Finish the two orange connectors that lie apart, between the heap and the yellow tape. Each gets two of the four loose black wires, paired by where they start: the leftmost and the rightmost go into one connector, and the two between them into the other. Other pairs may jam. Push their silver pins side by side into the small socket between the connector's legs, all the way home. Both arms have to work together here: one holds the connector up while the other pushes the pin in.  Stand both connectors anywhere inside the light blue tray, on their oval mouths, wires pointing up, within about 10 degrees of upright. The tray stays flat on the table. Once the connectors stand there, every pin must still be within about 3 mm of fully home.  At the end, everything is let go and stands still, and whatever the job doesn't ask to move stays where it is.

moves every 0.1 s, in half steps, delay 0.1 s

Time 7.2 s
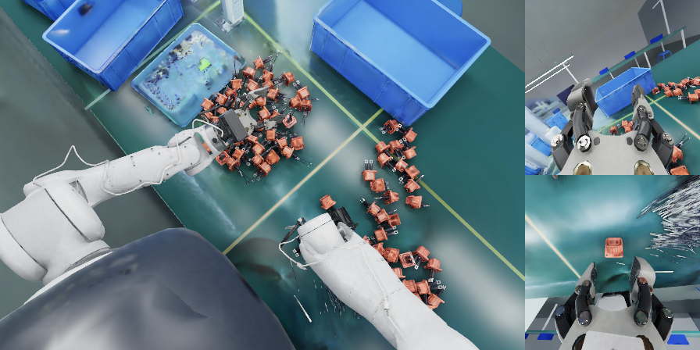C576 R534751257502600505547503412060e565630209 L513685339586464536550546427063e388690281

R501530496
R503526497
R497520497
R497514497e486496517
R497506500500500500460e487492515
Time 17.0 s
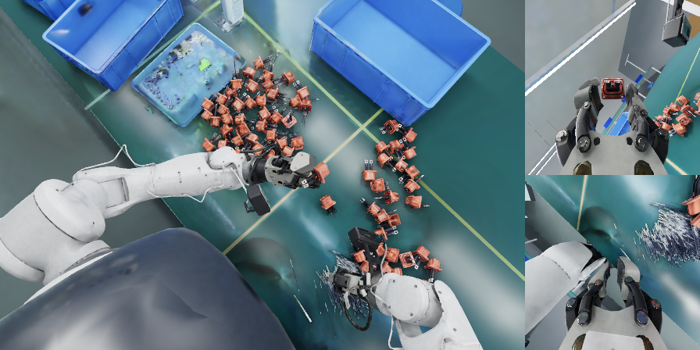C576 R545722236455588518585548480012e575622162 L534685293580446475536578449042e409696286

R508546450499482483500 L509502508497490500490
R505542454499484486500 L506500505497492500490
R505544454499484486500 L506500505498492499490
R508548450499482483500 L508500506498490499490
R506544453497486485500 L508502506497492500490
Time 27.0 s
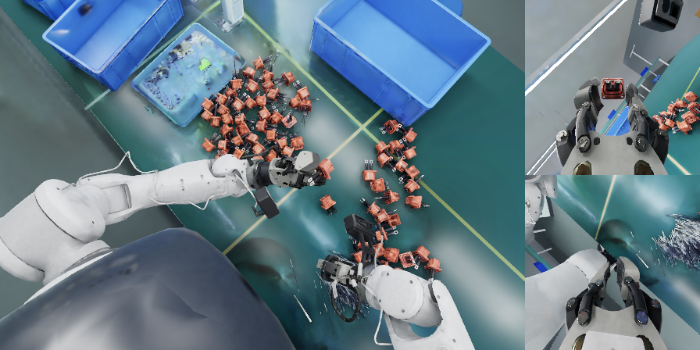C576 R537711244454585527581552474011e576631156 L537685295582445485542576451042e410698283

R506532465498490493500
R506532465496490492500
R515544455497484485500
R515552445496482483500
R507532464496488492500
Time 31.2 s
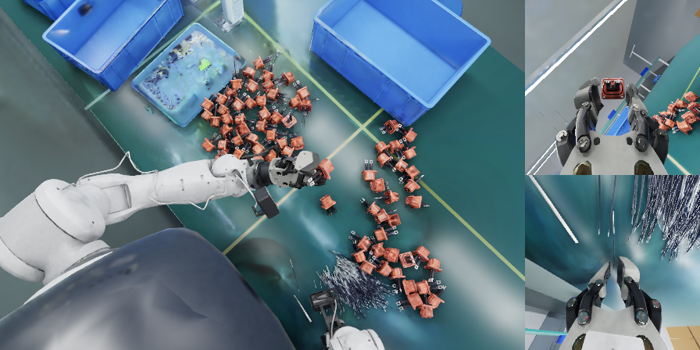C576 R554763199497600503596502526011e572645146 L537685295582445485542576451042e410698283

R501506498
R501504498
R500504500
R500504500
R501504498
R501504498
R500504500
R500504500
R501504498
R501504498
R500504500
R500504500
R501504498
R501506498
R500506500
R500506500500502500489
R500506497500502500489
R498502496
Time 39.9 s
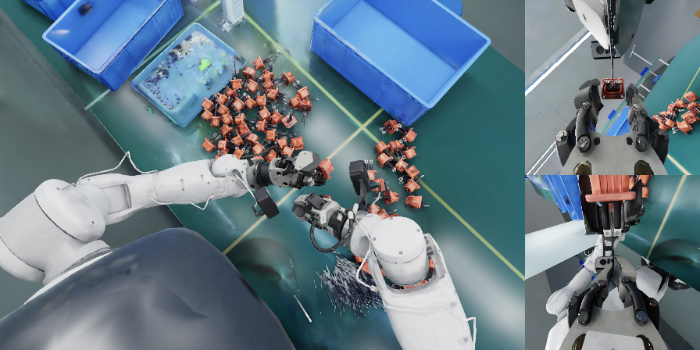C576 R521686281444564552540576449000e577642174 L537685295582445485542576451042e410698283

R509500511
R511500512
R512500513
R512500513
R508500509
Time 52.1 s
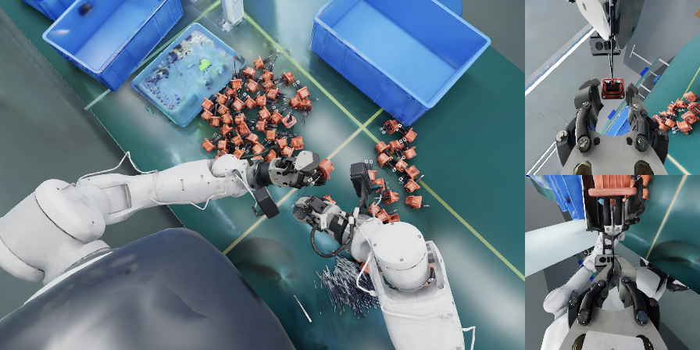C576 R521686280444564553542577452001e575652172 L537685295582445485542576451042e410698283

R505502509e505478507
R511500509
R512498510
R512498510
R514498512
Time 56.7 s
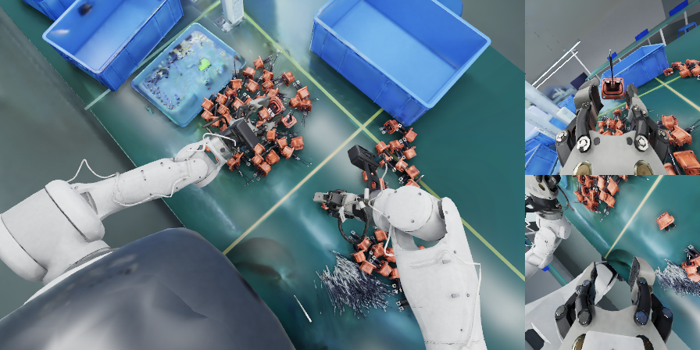C576 R539704282450582529580556480059e574640189 L511700345580474554558552437042e392694275

R510532503499484489500 L456518549481486505490e478488505
R509530502499484489500 L457516548481486505490e479488506
R510532503499484489500 L457514545482486503490
R510534503497484487500 L453516547481486505490
R509532502499486489500 L454518545482488503490
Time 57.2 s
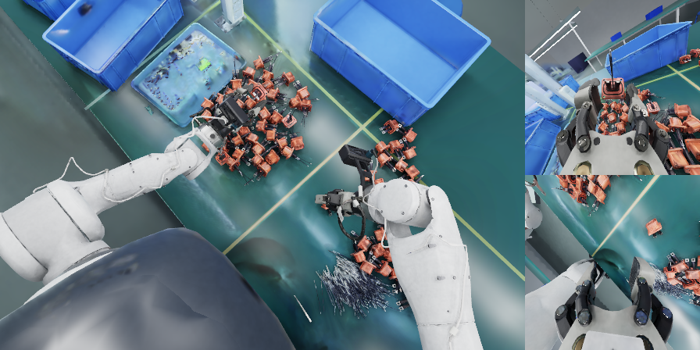C576 R543712283456587522588546493059e572641195 L499706358572490569566541437042e388691275

R507532501499484489500 L454516545482488503490
R509534502499484489500 L450520547479488503490
R506532502499484489500 L451516545480488502490
R509534502499484489500 L450518544480488502490
R509534502499484489500e489492525 L448518543480488502490
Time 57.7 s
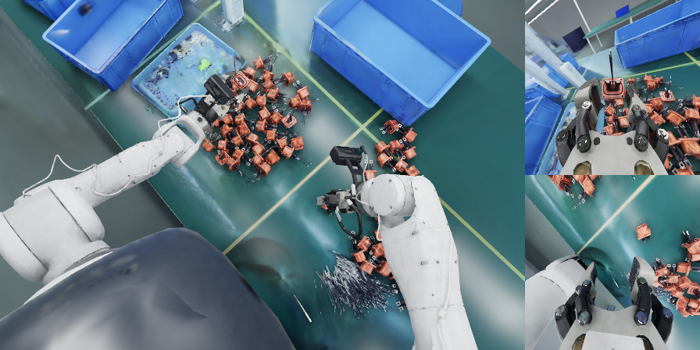C576 R545718284462591517593538506059e570641200 L488711369565504576571531437042e385690275

R509534502499486489500e488492524 L448518543480488502490
R512530502499484486500 L450518541480490502490
R513532503499484486500 L447520541479490500490
R509530505499484489500 L444522542479490500490
R507532504499484489500 L444522542479490500490
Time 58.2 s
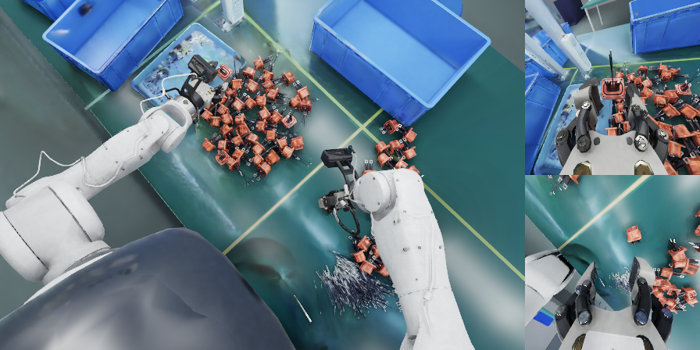C576 R548726285470595511594527519059e567640205 L475717379557520579577518439042e382688277

R509534502499484489500 L443524543479490500490
R509534502501484490500 L444524542480492499490
R509534502499486489500 L445526540480492499490
R507534501499484489500 L444528542479492498490
R506532502499484489500 L447526539480494496490
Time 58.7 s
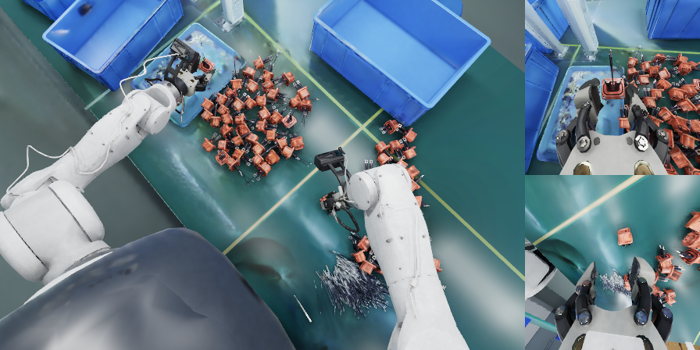C576 R552734286479597508593517532059e564642210 L462724389552536577582505443042e381686280

R509534502500484487500 L453536537487496497490
R507534504500484487500 L462550533493496499490
R506532502498486490500 L468554528492496501490
R503520500500492494500 L484530516
R503518500501492496500 L491524514
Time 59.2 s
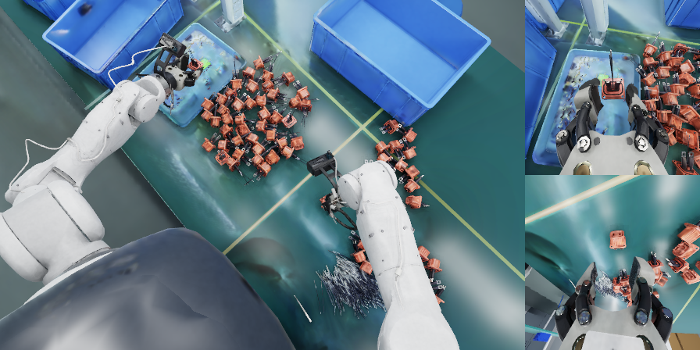C576 R554741287489599506589507545059e561644214 L451736397550544575584497446042e383686284

R503518500500492494500 L494530510
R503518500498494496500 L489534509
R500514500500494497500 L494526508
R503512500500494497500 L496520507
R498510499 L499518504
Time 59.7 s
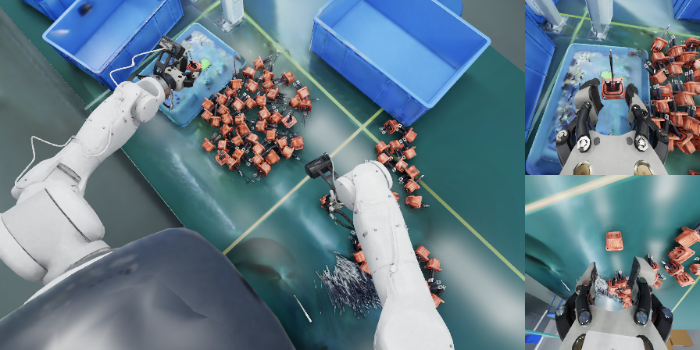C576 R556744288492600506587504550059e560645215 L450742399550544575584497445042e385686286

R498510499500496497500 L497516503
R500510500 L497514503
R498510499500496497500 L497514503
R500510500 L499514504
R498508499 L500510503
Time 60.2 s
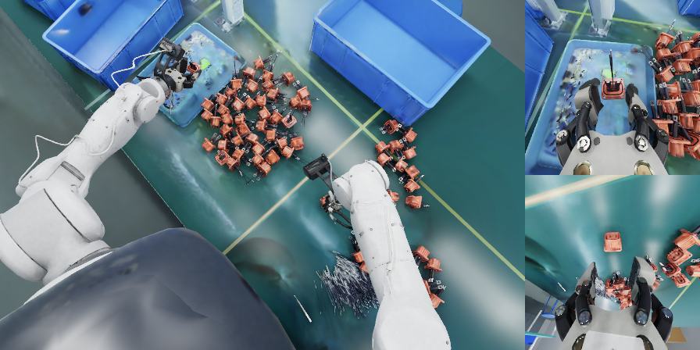C576 R556745288494600506585502552059e560646216 L449745400550544575584497446042e387687287

R498504499
R498504499
R498504499
R498504499
hold
hold
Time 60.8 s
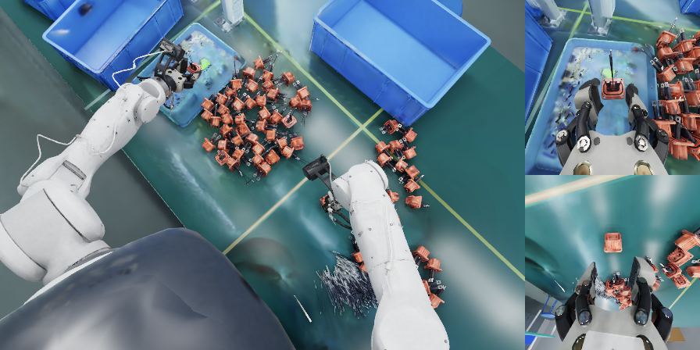C576 R556746288494600506585502552059e559646216 L449746401550544575584497445042e388687287

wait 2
R499514502 L500512500
R497526503500498500500 L500526500
R494532500 L500532497
R496532502 L500530500
R497528500 L500522500
R498526499 L500516500
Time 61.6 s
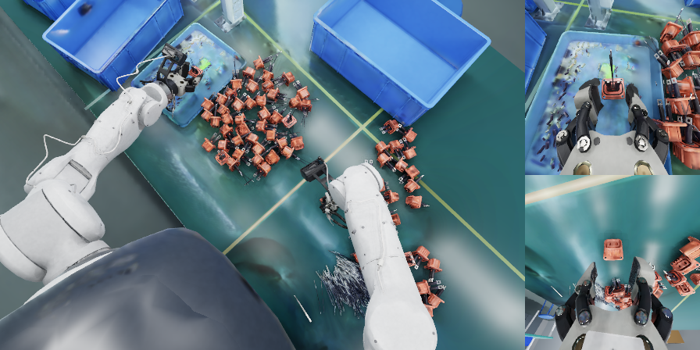C576 R555753289494600506585502553059e557650218 L449753400550544575584497445042e390688288

R500520500 L500510500
R500516500 L500506500
R500510500
R500508500
R500504500500500500460 L500500500500500500521
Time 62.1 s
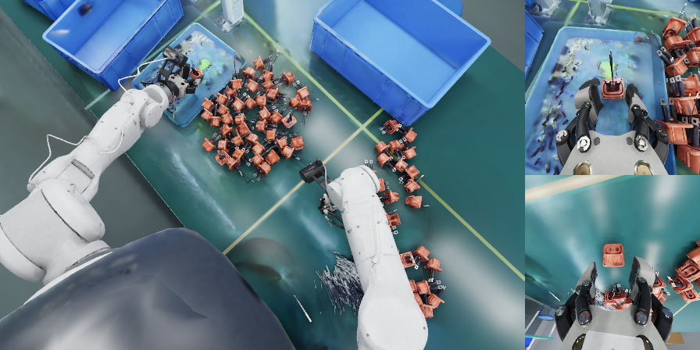C576 R555756289494600505585502553059e555652218 L449754400550544575584497445042e391689288

R500500500500500500460 L500500500500500500521
R500500500500500500460 L500500500500500500518
R500500500500500500463
R500500500500500500463
R500500500500500500463
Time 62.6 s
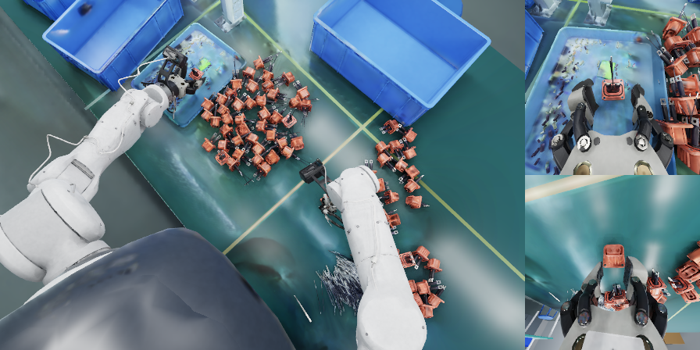C576 R555757289494600505585502553037e555652218 L449754400550544575584497445061e390688287

hold
R500492500 L487486481
R500486500 L474470462
R502466501 L468458455
R503450503 L469450456
R502438504502504501490 L486430457
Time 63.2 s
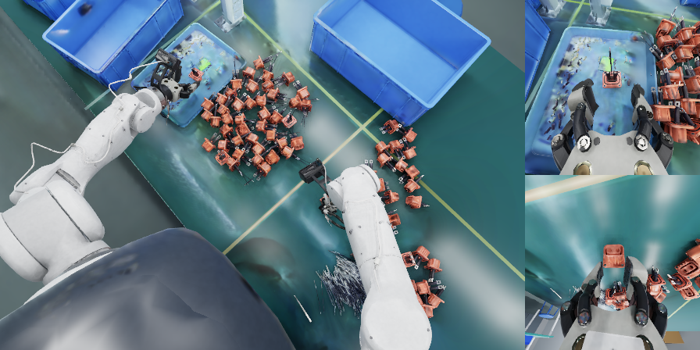C576 R555752288494600505584502554037e557650217 L444746392550544574584497446061e383686280

R499436502499506504490 L499412460503502500500
R495444503499512510490e517490483 L523418467513506497500
R492456504500516513490e514500483 L536436470520506498500
R492474501501514511490 L529464475514504499500
R489476501500514513490 L539472475518508497500
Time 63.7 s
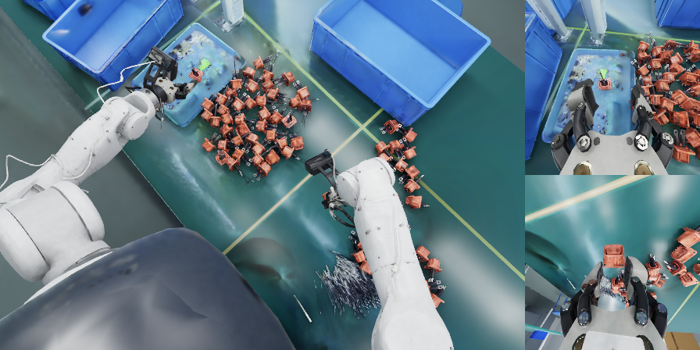C576 R553740288487599505589509545037e561646214 L449729384553536577582501443061e375683272

R487470500498518514490 L550470474527510496500
R494476500499514510490 L543482474518508497500
R494474500498514512490 L543480474518508497500
R490470499498518514490 L550470472527510496500
R493474502501514511490 L543478474519508495500
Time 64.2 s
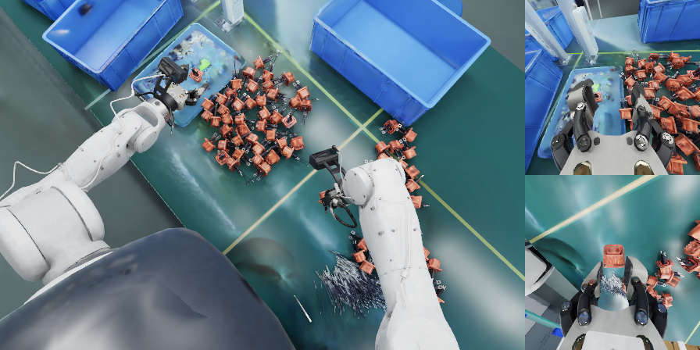C576 R550735288477597506592520533037e562645212 L459723379559519578578512438061e376684270

R494474500498514512490 L543480474519510495500
R489468501498518514490 L551470467525512495500
R494474500499516510490e509482492 L540480471519510495500
R496474499498514512490e509480492 L539480470519512495500
R493470499498516514490 L545472465525514495500
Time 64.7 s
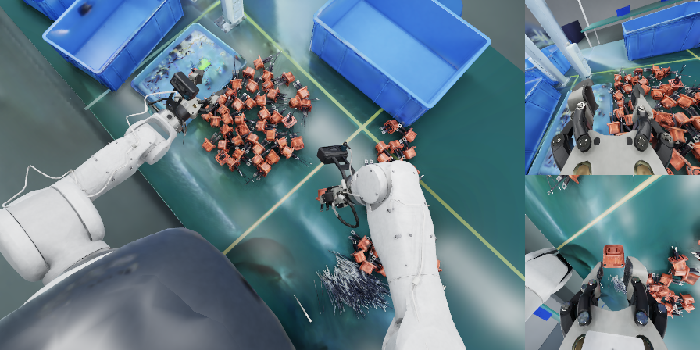C576 R547729288466594508593531520037e564644210 L471716371567501574572522434061e379687268

R496476499499514510490 L539480470518510497500
R494474500499514510490 L537482468517510496500
R487468500498518514490 L543474461524514494500
R493472499498514512490 L537480468518512494500
R493472499500514513490 L535482467517514496500
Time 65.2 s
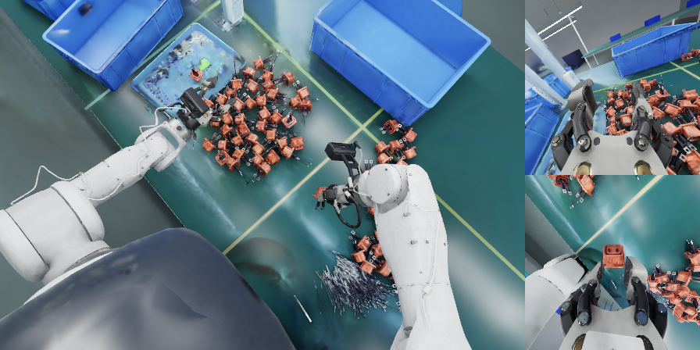C576 R544723287458590512591542506037e566642207 L481710362575484564565532431061e381688269

R489468501500518516490e510484485 L540474458524516494500
R494474500499514510490e507482488 L532482465519512495500
R496476499498514509490 L532482465518514497500
R488470498498518514490 L539478454522518495500
R492474501500514513490 L530482465517514496500
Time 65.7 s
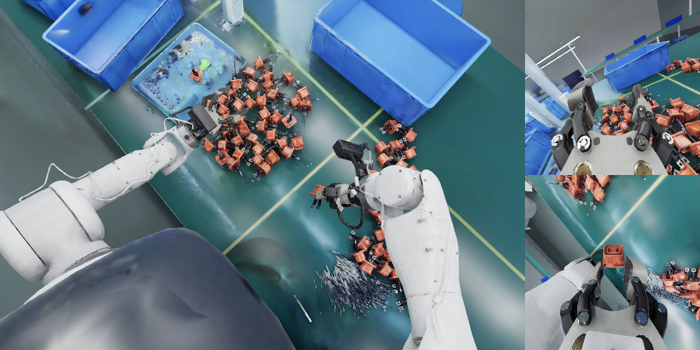C576 R541716287450585517585552493037e568640204 L490704351582470549557542430061e384690271

R492474501500514513490 L528484464517514496500
R489470501498518514490 L536478452524518494500
R493476499499514510490 L529484462517514496500
R490474499500514513490 L527484462517514496500
R487468500499518517490 L531480448524520494500
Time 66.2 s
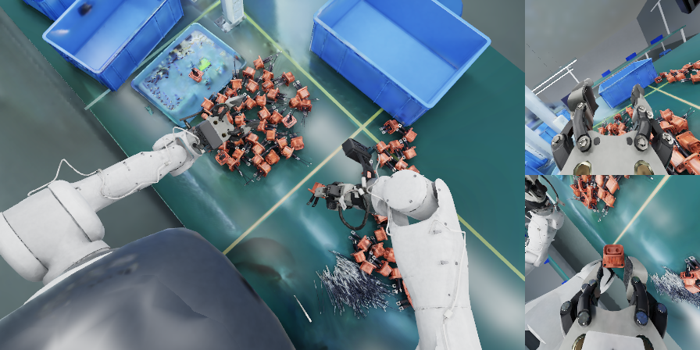C576 R538710287444579524577561481037e571640199 L498699340586459531550552430061e387691274

R492476501500514513490e507492482 L524486462517516496500
R490476499501514511490e508492481 L522488464515516494500
R488470498498518514490 L527484447521520494500
R494474498499512510490 L522490461515514497500
R490474499499512510490 L519490461517516496500
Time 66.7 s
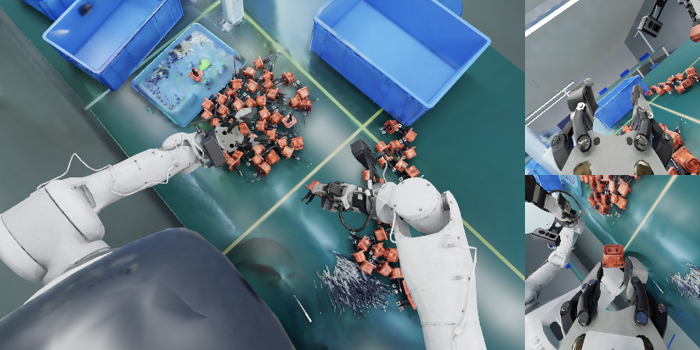C576 R535703287438572532566569470037e573640193 L505696328587451509541561432061e391692278

R487466500499518517490 L524486444522522492500
R493476499500514513490 L517490462514516496500
R491476498498514512490 L517492462514516496500
R484466500499520517490 L519490443522524495500
R484460500500522518490 L521490434525528492500
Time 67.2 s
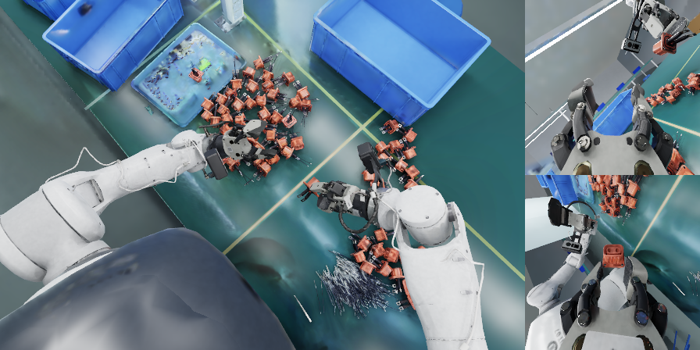C576 R532697287435565540552576461037e575641188 L509693315584447486533570436061e395693282

R485464496497522519490 L519490437525528492500
R484464497497520519490 L517494439524528494500
R487466497499518517490e503522469 L515492445521526494500
R491476498501512511490e502520476 L511496462514516496500
R493482499501510508490 L515492476507508498500
